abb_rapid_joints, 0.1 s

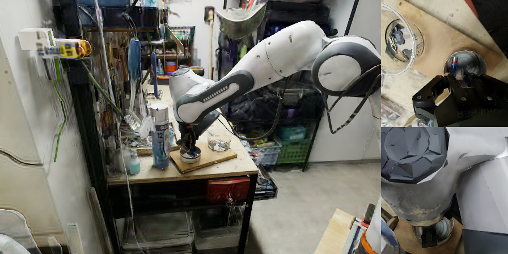R joints 9 24 -2 -99 -11 124 3, 657 51 48, 2 -18 -98, -18 97 -19, 24. Camera 85 634 561, 63 -64 -44, -71 -71 1
MoveAbsJ [9.2,24.0,-1.7,-99.3,-11.4,123.7,3.4], vmax, fine, tool0;
g_MoveTo 24.2;

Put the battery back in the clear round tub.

MoveAbsJ [9.9,24.6,-2.6,-100.6,-13.8,125.9,5.1], vmax, fine, tool0;
g_MoveTo 23.9;
